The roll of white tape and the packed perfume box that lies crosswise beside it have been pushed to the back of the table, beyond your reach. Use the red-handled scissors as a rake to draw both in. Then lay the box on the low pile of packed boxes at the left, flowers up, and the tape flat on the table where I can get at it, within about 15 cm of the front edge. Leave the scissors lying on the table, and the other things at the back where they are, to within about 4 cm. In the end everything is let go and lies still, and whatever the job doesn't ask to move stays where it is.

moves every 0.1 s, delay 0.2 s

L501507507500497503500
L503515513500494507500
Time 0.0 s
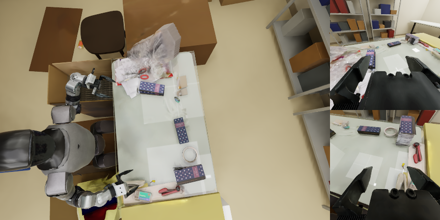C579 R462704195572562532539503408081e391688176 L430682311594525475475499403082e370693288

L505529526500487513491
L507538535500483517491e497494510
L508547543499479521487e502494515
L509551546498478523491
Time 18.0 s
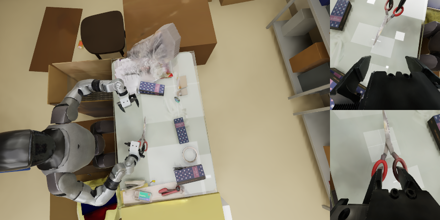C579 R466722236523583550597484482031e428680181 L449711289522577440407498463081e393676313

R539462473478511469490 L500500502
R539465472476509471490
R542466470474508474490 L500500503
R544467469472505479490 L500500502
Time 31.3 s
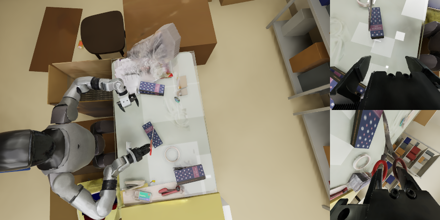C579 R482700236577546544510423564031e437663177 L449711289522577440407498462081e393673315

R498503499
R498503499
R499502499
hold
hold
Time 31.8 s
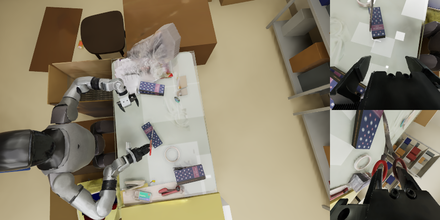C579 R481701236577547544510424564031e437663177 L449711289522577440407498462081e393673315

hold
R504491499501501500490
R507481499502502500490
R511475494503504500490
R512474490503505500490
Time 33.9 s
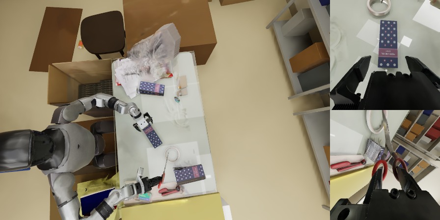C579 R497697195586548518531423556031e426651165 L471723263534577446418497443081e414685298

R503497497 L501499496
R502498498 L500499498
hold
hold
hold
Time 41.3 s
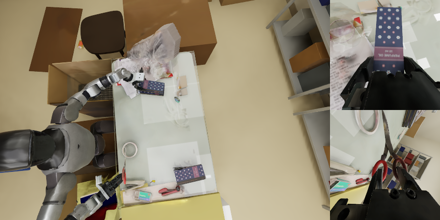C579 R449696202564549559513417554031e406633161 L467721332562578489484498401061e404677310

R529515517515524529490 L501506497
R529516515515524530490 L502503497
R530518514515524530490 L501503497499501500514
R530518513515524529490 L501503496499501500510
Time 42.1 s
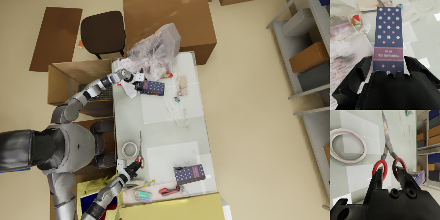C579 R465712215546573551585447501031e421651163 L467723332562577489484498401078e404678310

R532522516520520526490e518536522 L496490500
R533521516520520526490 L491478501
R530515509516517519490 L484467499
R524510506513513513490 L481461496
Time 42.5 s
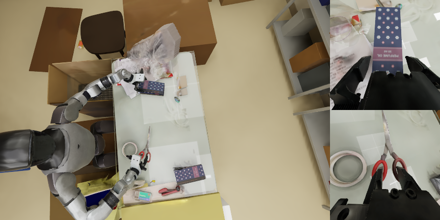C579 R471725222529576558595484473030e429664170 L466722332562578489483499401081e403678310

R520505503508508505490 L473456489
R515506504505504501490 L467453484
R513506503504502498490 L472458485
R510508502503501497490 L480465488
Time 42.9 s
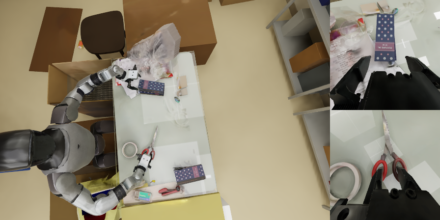C579 R476733224524575562591505460030e432672177 L457710331560579489484499401081e393675314

R509503501502501497490 L491478495
R506501499 L495489499
R504501497 L498496502
R503501497 L498498502
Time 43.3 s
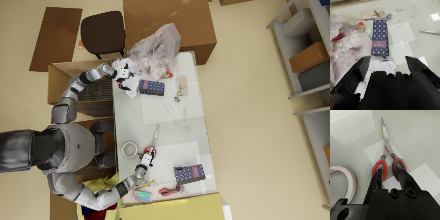C579 R478735227525571566592505460030e432675180 L451700327562577488483498401081e386672315

R503500497 L498499502
R503500497 L498499502
R503500497 L498499502
R503500496
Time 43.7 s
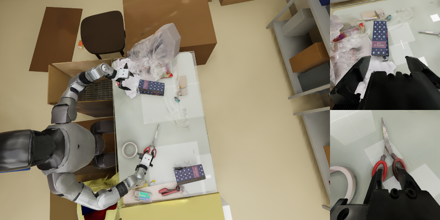C579 R478735227525571566592504460030e432675181 L451700327563577488483498401081e386672315

R503500497
R503500497
R503500497
R503500498499501500514
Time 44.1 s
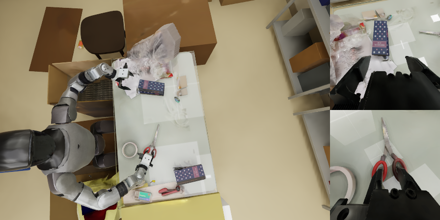C579 R478735227525571566592504460030e432675181 L451699327563577488484498401081e386672315

R503500497499501500507
R503500498
R502498500
R502498500
R502498500
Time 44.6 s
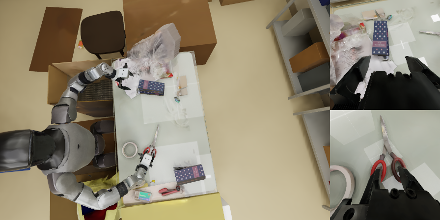C579 R478736226526572565591504460037e432675181 L451699327563577488484498401081e386672315

R502498500
R501489501
R500481502
R498473501501499500504
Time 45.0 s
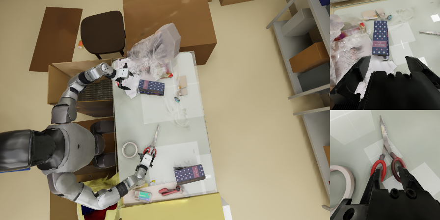C579 R478736225526572564591504459037e432674180 L451699327563577488484498401081e386672315

R498467503503499499500
R494462493503499499518
R491458485504499498517
R489455480504498498525
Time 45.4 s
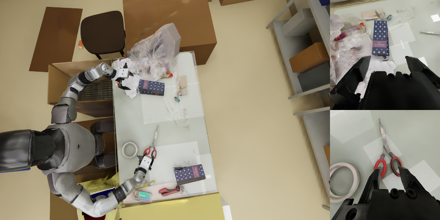C579 R477729221525575562591504458044e431669175 L451699327563577488484498401081e386672315

R486455480505498499518
R488462486505498499517
R491469491505498499509
R496481500504497499500
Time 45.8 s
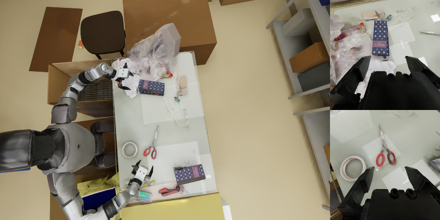C579 R474716210527575561590503457074e426658166 L451699327563577488484498401081e386672315

R500488503503498499500
R501493505503499498500
R502493505503499498500
R503493505503499498500
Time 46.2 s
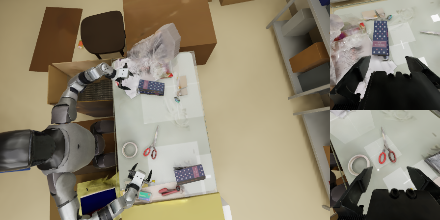C579 R472711208525574562591505458080e423654164 L451699327563577488484498401081e386672315

R503494504
R502495503
R502496502
R501498501
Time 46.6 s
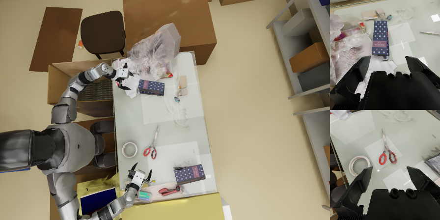C579 R472710209525573564591505459080e423654164 L451699327563577488484498401081e386672315

hold
hold
hold
hold
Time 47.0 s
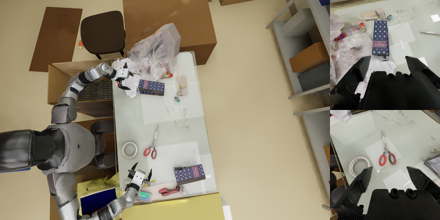C579 R472710209526572565591505459080e423654164 L451699327563577488484498401081e386672315

hold
hold
hold
hold
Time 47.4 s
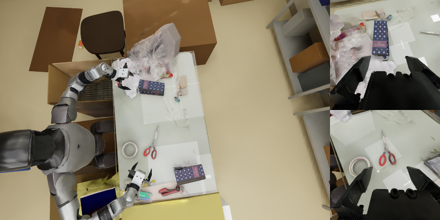C579 R472710209526572565591505459080e423654164 L451699327563577488484498401081e386672315

hold
hold
hold
hold
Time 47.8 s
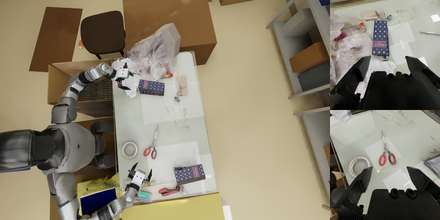C579 R472710209526572565591505459080e423654164 L450699327563577488484498401081e386672315

done
